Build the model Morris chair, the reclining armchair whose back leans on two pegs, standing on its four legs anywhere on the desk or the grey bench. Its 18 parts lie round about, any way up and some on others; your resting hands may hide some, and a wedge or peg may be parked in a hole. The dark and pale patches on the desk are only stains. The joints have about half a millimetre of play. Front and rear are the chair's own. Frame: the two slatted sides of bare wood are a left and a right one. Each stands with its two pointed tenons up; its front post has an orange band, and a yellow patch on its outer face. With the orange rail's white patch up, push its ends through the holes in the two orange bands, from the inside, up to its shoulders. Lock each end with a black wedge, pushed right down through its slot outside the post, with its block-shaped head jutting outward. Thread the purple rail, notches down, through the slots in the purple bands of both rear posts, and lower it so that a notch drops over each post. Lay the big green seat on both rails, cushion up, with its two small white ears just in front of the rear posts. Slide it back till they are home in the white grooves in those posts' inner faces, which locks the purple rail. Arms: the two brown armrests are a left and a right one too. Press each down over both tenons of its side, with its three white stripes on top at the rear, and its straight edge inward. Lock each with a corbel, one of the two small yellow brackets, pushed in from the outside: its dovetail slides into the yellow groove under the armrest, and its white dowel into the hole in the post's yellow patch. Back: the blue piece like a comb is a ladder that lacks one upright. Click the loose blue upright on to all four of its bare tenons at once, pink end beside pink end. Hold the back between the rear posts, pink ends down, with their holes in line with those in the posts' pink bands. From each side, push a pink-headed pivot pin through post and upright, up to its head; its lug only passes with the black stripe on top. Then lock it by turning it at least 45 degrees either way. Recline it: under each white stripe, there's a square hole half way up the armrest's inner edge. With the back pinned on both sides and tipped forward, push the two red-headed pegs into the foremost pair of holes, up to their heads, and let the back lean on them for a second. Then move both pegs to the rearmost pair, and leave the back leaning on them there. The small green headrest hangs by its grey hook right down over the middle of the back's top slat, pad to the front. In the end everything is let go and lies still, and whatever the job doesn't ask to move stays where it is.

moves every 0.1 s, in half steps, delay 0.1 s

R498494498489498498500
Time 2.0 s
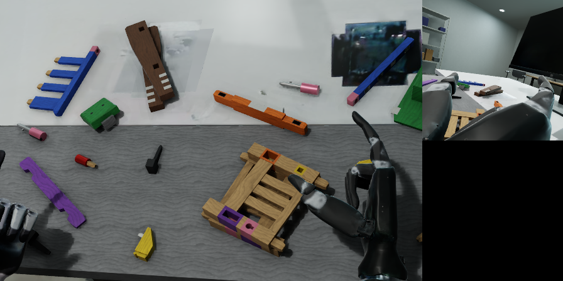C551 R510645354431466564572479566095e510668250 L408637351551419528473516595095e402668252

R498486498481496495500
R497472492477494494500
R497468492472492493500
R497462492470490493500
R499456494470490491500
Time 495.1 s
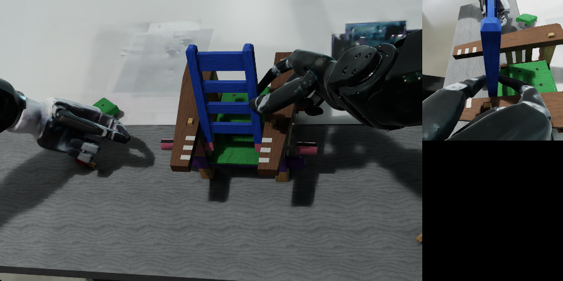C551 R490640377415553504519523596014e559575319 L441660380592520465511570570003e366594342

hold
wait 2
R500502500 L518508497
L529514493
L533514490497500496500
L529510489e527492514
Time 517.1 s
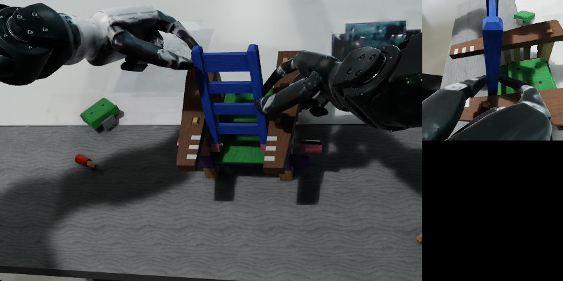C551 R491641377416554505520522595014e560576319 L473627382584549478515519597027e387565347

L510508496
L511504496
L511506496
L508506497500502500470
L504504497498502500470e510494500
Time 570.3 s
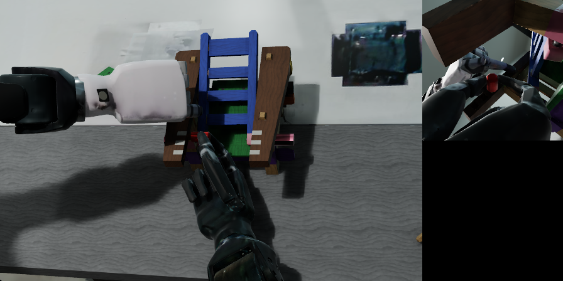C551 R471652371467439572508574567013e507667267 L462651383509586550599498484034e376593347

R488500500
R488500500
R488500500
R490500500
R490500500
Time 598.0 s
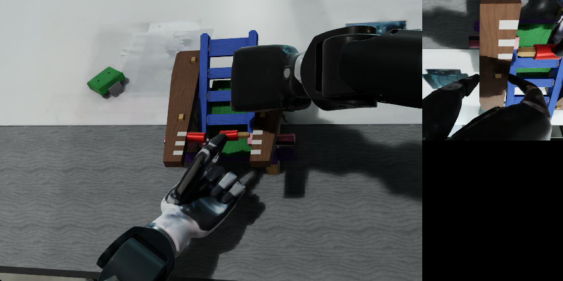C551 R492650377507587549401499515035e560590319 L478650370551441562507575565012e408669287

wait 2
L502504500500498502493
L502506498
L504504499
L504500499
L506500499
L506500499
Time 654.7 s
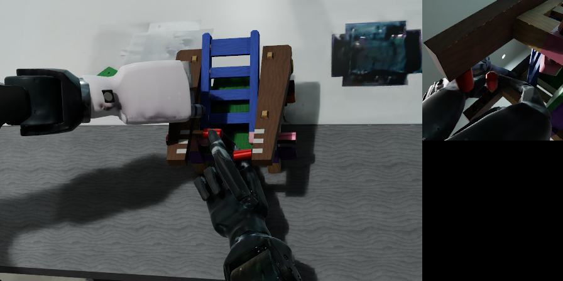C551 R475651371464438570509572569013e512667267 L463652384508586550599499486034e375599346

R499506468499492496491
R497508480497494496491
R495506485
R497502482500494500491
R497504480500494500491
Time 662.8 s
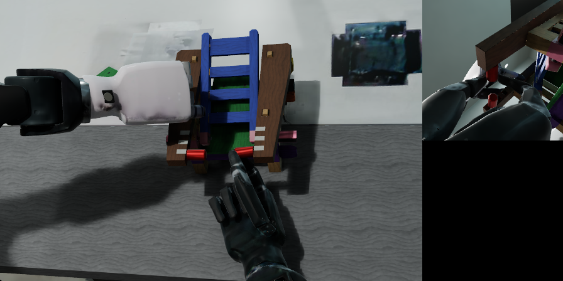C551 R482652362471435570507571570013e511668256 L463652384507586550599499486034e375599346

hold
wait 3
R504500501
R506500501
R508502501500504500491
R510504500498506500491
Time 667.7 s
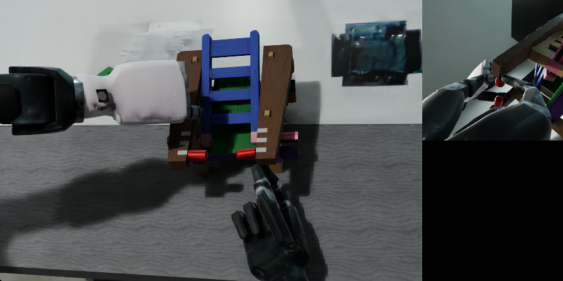C551 R490652354471435570512570570022e515668247 L461648381507587549599500487046e374596346

R517500483500486486500 L479454530504486499500
R516498487500488488500 L474474535504482499522
R510500486500484486500 L466482548504474499522
R506498489500484488500 L473488541502478500511
R511498492500484486516 L467494544502476500500
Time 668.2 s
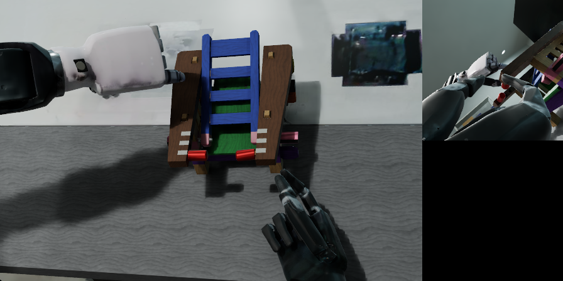C551 R497652350458440568515569570022e528665244 L453640390498586552600500504065e371591345

R513494494501482482516 L462500549502472500500
R509494494501484484509 L470504538500478500500
R508496501499482482500e577472523 L472514537500480500500
R509496505498478478500e591464533 L465526545502474500500
R509496507500480478500 L470528538500478500500
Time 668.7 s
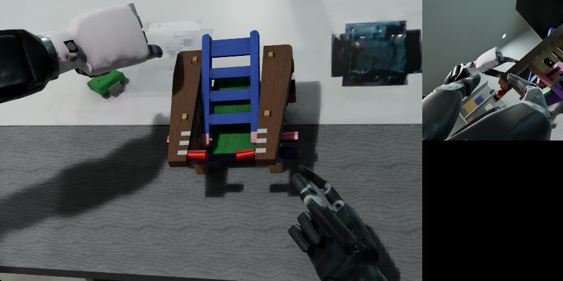C551 R503651350444446563517567572035e541661246 L444640401487584552597500524066e370591344

R502496512500480478500 L475536533500480502500
R494498515498478478500 L472542539502478502500e512548500
R493496517499480480500e566458552 L472544537500478500500e510552500
R495496519500480478500e569450557 L473556531498478498500
R496496523500478474500 L474558535500478500500
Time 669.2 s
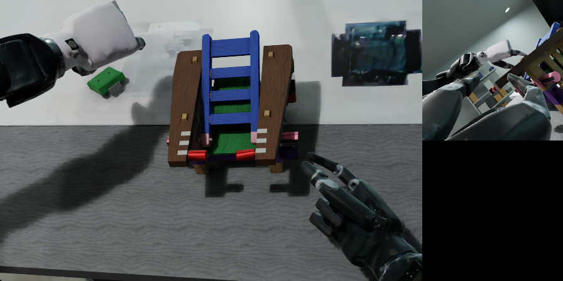C551 R506649354429457555519564574035e557653255 L435648411476583550590500543066e372599344

R498496525500482476500 L477554532500482500500
R496494525500480476500 L479556530500482500500
R494496525499476472500e557430569 L477560532500480500500e526562496
R497496521498482478500e553432560 L488548522500486500500e521558492
R502492526500480476500 L490550514498488498500
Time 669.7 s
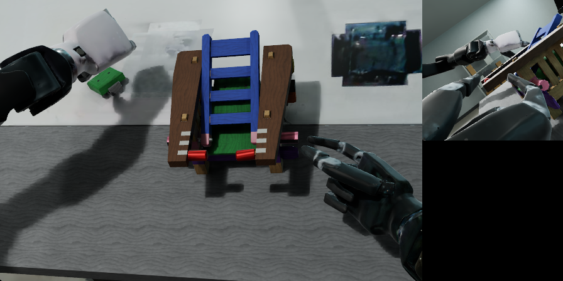C551 R507648360415473545521560577035e568642267 L427659421467582547581500558066e376608344

R501494530499476470500 L489550518500488498500
R504494536499476468500e533420574 L489544518500488498500
R504488538501476467500e531412576 L493538515500488498500
R507488539500474465500 L499522508500494500500e517530495
R509486539500476464500 L506510501e509526492
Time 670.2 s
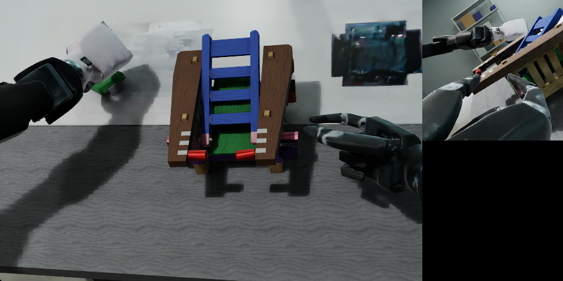C551 R508646368405493529521555581035e575626282 L423668426462582543575500566066e380616344

R507488539500476465500 L510508496
R504488538501476467500e500414569 L508508497
R507488539500478465500e494410570 L506506497
R509484541500476464500 L506504497
R504480546500476465500 L506502499
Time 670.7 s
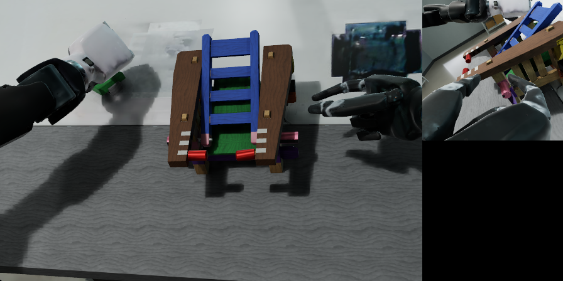C551 R510645377403520510519550585035e575610298 L423668426463582543575499566066e381619343

R496484549501478467500
R481490556499478468500 Le501514494
R472486564501478467500 Le499516494
R463484569501478469500 L499506496
R457486570499480472500 L498504498
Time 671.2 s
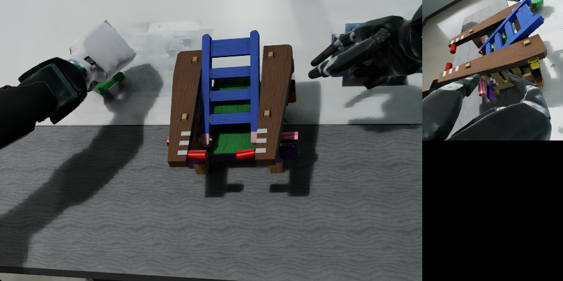C551 R510642391411545494516543589035e564596314 L424668426463582543575499566066e382620342

R453490569498482474500e388454580
R454492561498484478500e386462570
R462490549501488480500
R462496537499490484500
R466506526498492486500
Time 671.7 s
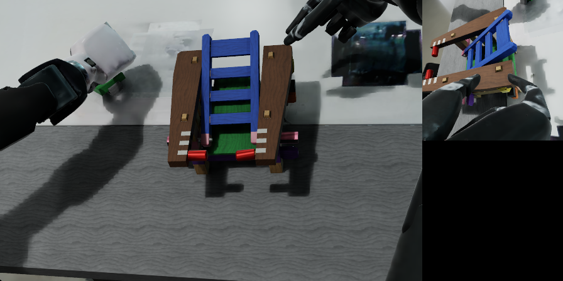C551 R503639405421559484512541590035e542589329 L424668426463582543575499566066e382621342

R471512521498494488500
R476510514498496490500
R479512508499498492500 Le501512494
R482514499 Le501512494
R487516496
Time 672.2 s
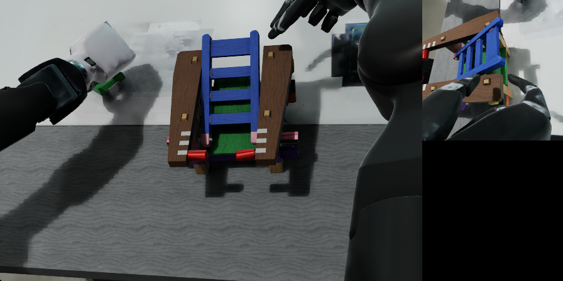C551 R497641410425564482511540591035e527592334 L424668426463582543575499566066e382621342

R491518497
R491518497
R493516495495500497500
R499514494495500497500
R501510496
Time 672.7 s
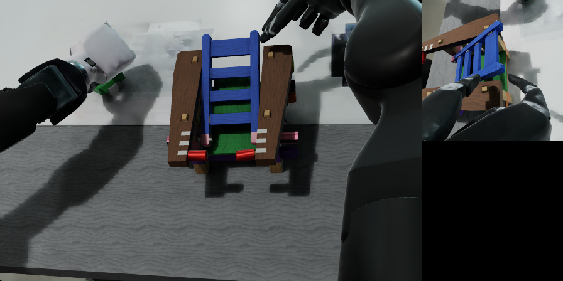C551 R494642410425564481511539591035e525593334 L424668426463582543575499566066e382622342

R503510495
R503508495
R501510494e502494500
R501506496
R506502499
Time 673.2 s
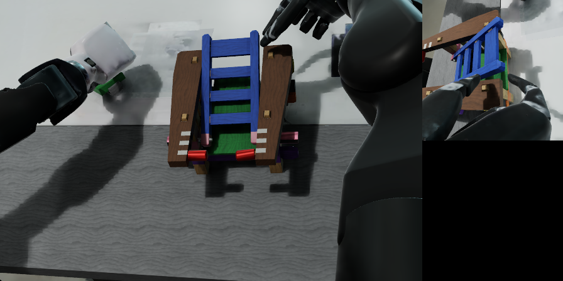C551 R494644409426564480511541591035e524593334 L424668426463582543575499566066e382622342

hold
hold
hold
hold
hold
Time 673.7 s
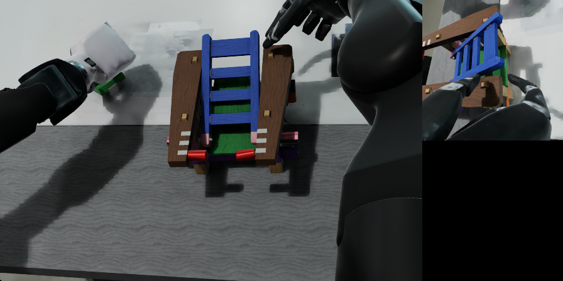C551 R495644409427565480512541591035e524593334 L424668426463582543575499566066e382622342

hold
hold
hold
hold
L514484485499506496500
L526468473499512492500
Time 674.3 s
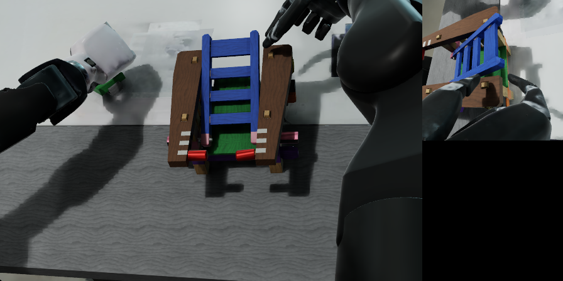C551 R495644409427565480512541591035e524593334 L424668425463582543575499566066e381622341

L542450460496520489496
L543440452496522487500
L548434449496524487500
L551432445496524489500
L555432444496524490500
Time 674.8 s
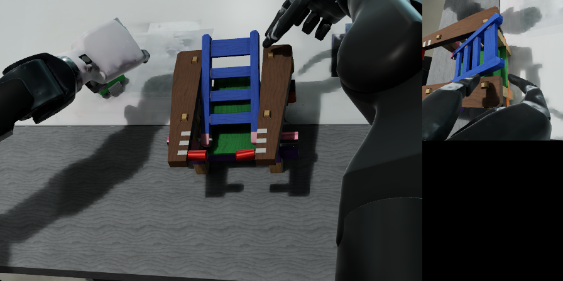C551 R495644409427565480512541591035e524593334 L436658413479587544585495552066e375618340

L559434443494526491500
L554442448495524493500
L549448455495520493500
L535464468497514494500
L537468467497514496500
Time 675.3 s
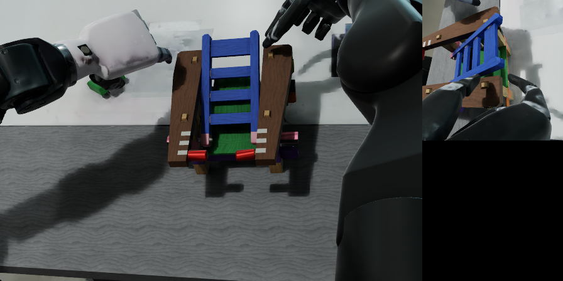C551 R495644409427565480512541591035e524593334 L449646400493591541593492535066e373613342

L543472456493518497500
L549468455493518497500
L551470453491518497500
L554472448491520497500
L551474453491520497500
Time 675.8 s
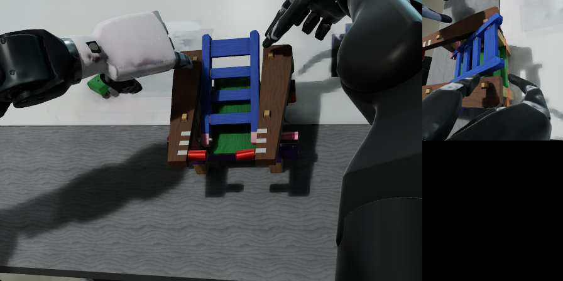C551 R495644409427565480512541591035e524593334 L458641389499594535597493523066e376610344

L553482452489520498500
L554486450488520500500
L552490450490518500500
L552492450488518500500e533474517
L554498446484518503500e538472518
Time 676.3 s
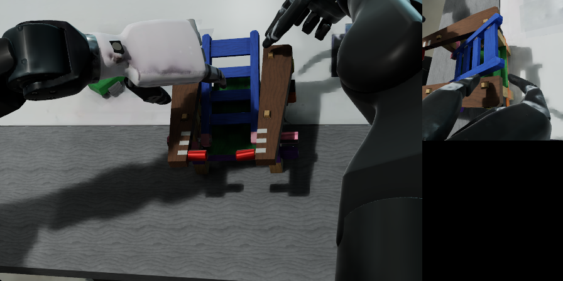C551 R495644409427565480512541591035e524593334 L470639377504597525599493508066e383608347

L549496455488516502500
L551496455486516502500
L547502455484516503500
L542502460488514502500
L533508470490510502500e528484507
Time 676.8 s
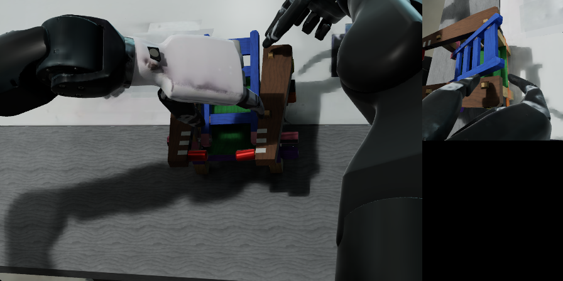C551 R495644409427565480512541591035e524593334 L482640366505599511600496495066e392605350

L524512476492508501500e521482506
L519510482494506501500
L516506485494504501500
L512502490
L507506495
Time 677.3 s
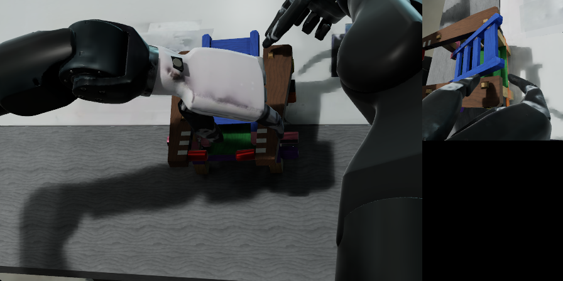C551 R495644409427565480512541591035e524593334 L486643361504600505599497490066e397604351

L504510497e503486504
L504512497e501484504
L502512500
L502510500
L502506500
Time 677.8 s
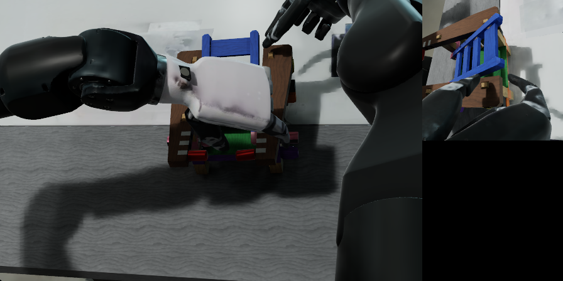C551 R495644409427565480512541591035e524593334 L487646360503600505599497489066e398603351

hold
hold
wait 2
L500508500
L500514500
L498518498
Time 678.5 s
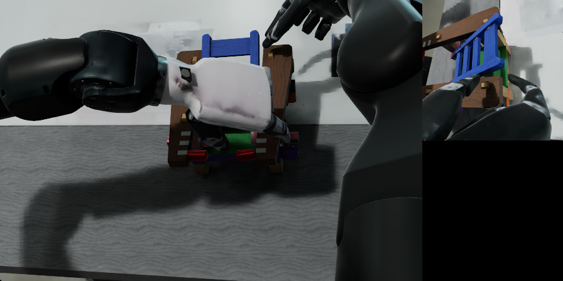C551 R495644409427565480512541591035e524593334 L488646360504600505599497489066e398604351

L500518498
L500516500e500492502
L500516498e500488502
L496514501498502502500
L500504502498500500460
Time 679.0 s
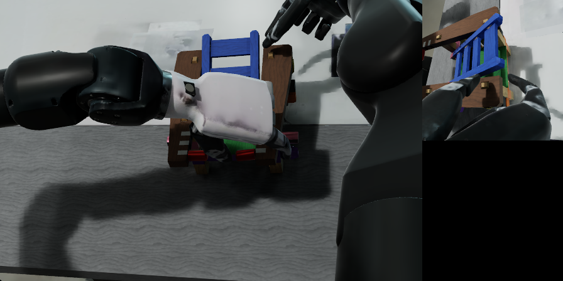C551 R495644409427565480512541591035e524593334 L487652360503600504599497489066e398604351

L500498500498500500460
L500496498500500500460
L500496498500500500460
L502498498500502500460
hold
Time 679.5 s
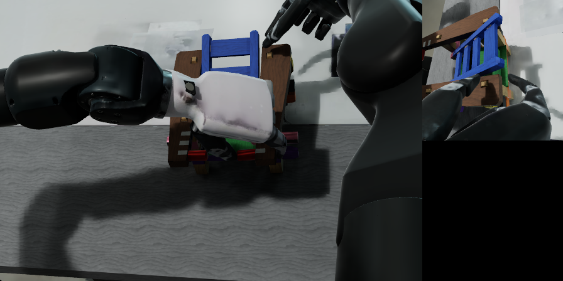C551 R495644409427565480512541591035e524593334 L487652360504600504599497489050e398604351

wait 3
L500498500500500500521
L500498500498500500521
L500500500498500500516
L500500502500500500505
hold
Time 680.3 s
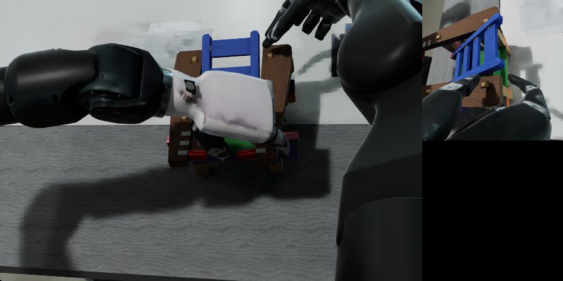C551 R495644409427565480512541591035e524593334 L487652360503600504599497489060e398603351

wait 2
L496476501
L492450503502498500500
L473434529508490501500
L454434552515482504500
L445448560515478506508
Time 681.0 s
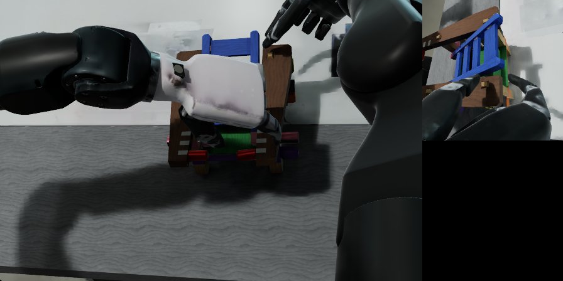C551 R495644409427565480512541591035e524593334 L484644362502600506600499492061e395599352

L449460555513480504508
L452468549513482502505
L448474552513482504500
L447478556513482506500
L449480555513480506500
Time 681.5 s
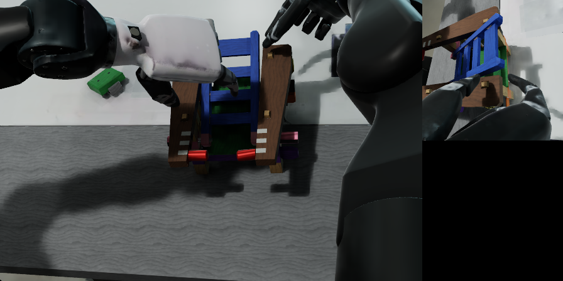C551 R495644409427565480512541591036e524593334 L472636375496599517600502508066e387591351

L449490555513480504500
L447498556513480504500
L442504555511478504500
L444512554511480504500
L444522554511480506500
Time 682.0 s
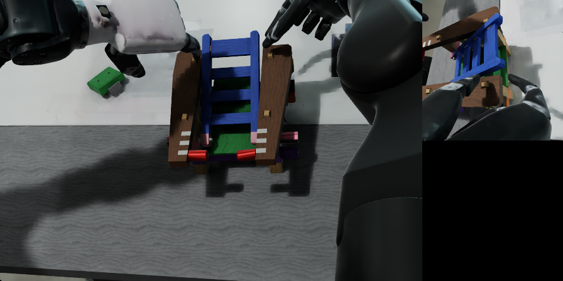C551 R495644409427565480512541591036e524593334 L460633389490596527597503524066e381589349

L446528550509480505500
L451534545509482503500
L449540545511482504500
L451544543509482505500
L454550540507482505500e493542493
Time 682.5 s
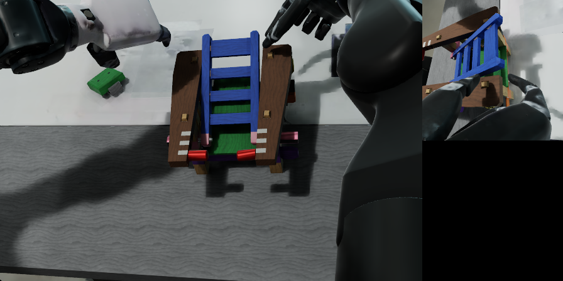C551 R495644409427565480512541591036e524593334 L448638402481592535592504540066e377593347

L456554540509484505500e495548493
L459556533506484501500
L463560531504486501500
L461560535507486503500
L461562533507486505500
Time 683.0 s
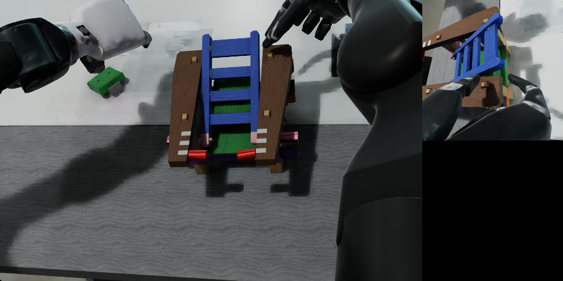C551 R495644409427565480512541591036e524593334 L437648412474588540586502552066e376601346

L463564531505486503500
L467560530505486503500e512556490
L470554525505488503500e512554490
L485540509500494500500
L487534506500494500500
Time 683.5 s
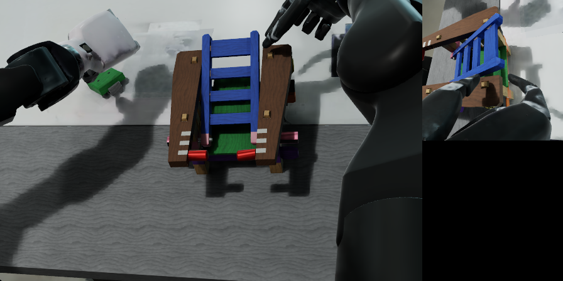C551 R495644409427565480512541591036e524593334 L429660420467585541579501561066e378611345

L486528513504494501500
L486528513504494501500
L490526510
L493518505e505526493
L494516503500498502500e505526491
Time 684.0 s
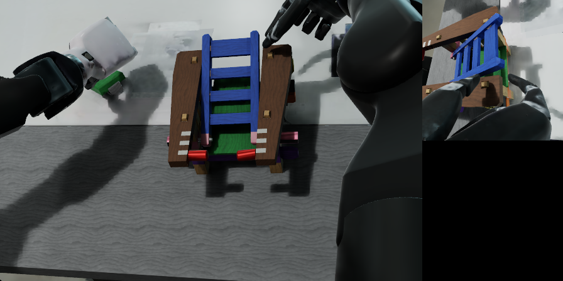C551 R495644409427565480512541591036e524593334 L426665424465583543577500564066e380615344

L494518501
L492522501500496500500
L493518505
L493518505502496500500
L496512503
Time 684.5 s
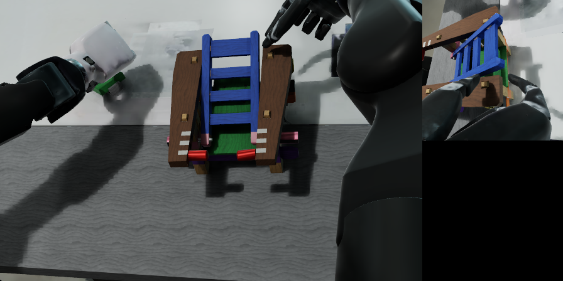C551 R495644409427565480512541591036e524593334 L424668425463583542576500565066e381618343

L498508500
L500504498
Le501512494
Le501512494
L501508496
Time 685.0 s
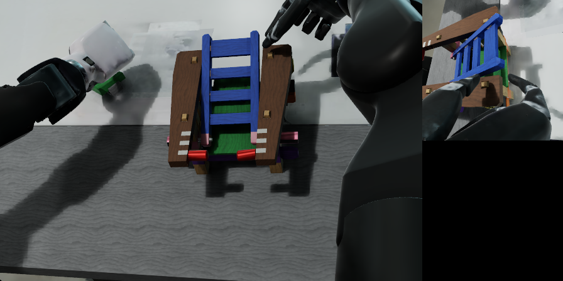C551 R495644409427565480512541591036e524593334 L423668426463582543575499566066e381619343

L500506498
hold
hold
hold
hold
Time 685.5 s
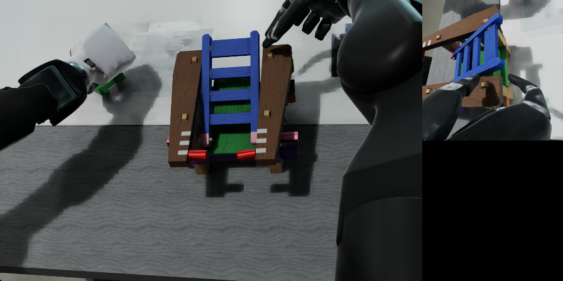C551 R495644409427565480512541591036e524593334 L424669425463583543575499566066e382620342

hold
hold
R489504498
R481510497
R475512496
R473514497
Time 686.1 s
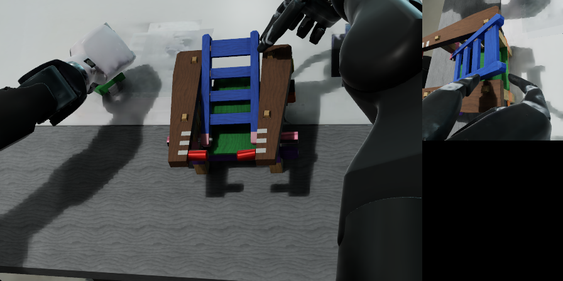C551 R493645409427566480511541591036e525593334 L424669425463583543575499566066e382620342

R482498491505500503500
R491478485509498507500
R500468478510498509500
R513460484512502508500
R513460482514500508500e557456480 Le501512496
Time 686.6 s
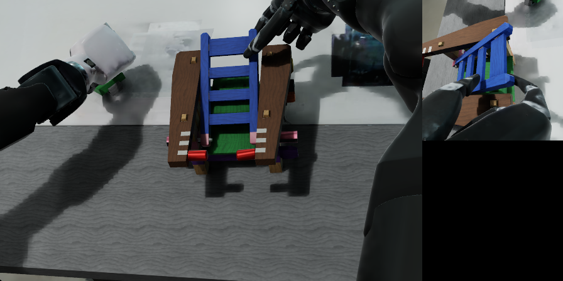C551 R488643406425564483509535593036e534589332 L424669425463583543575499566066e382620342

R506464479514500508500e550456481 Le501512494
R507466472515498506500 L502504498
R506462464515498507500
R504460451520498511500
R502454443523498514500
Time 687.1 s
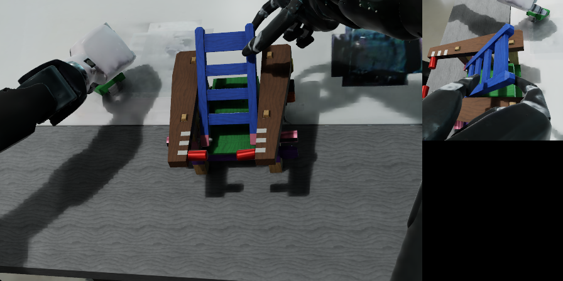C551 R488635399421561490506523597036e547581327 L424669425463583543575499566066e382622342

R503460433523498516500
R504470428525498516500e565490452
R506484438518498511500e549496463
R505494436516498509500
R500496431522498512500
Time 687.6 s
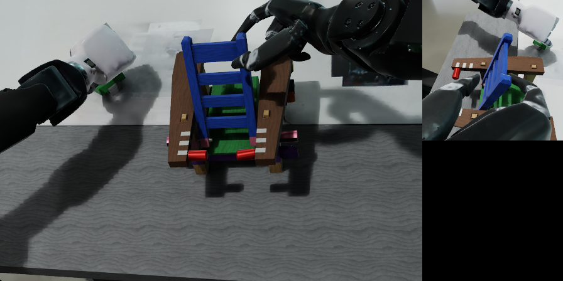C551 R486626384414552500502503600036e562579317 L424669425463583543575499566066e382622342

R501502435516498513500
R501514435515498514500
R500520431520500513500
R501524437514500512500
R500530439510498512500
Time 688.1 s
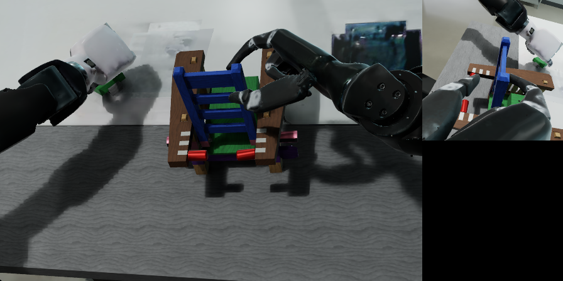C551 R485625368410542508500482598036e570586310 L424669425463583543575499566066e382622342

R500532441514498512500
R499536445512500512500e519574466
R498538454508500511500e515576467
R502534467506502509500 L495512505498500500500
R502530473505502507500 L490524510496500499500
